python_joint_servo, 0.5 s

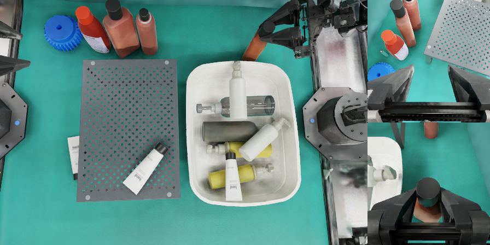R joints -77 -12 58 -101 -58 51, 206 -241 135, 4 86 -51, 100 -5 0, 29. L joints 20 -58 47 1 54 -2, 78 259 277, 26 -67 -69, -93 -36 0, 49. Camera -127 -8 691, 18 -5 -98, 0 -100 5
right.servo_j([-1.336, -0.213, 1.020, -1.765, -1.015, 0.895])
right.gripper.move(0.029)
left.servo_j([0.345, -1.006, 0.820, 0.015, 0.943, -0.030])
left.gripper.move(0.049)

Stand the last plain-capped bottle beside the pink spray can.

right.servo_j([-1.324, -0.213, 1.021, -1.763, -1.013, 0.895])
right.gripper.move(0.000)
left.gripper.move(0.050)
